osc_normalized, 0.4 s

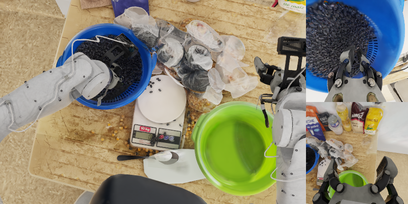R 552 -238 304, 79 13 -60, 16 -99 0, 120. L 465 179 68, 30 -17 -94, -50 -87 0, 6. Camera 185 -7 1277, 19 5 -98, 25 -97 0

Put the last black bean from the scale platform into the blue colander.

[0.000, 0.000, 0.000, 0.000, 0.000, 0.000, -1.00, 0.008, 0.013, -0.016, -0.002, -0.001, -0.005, 1.00]
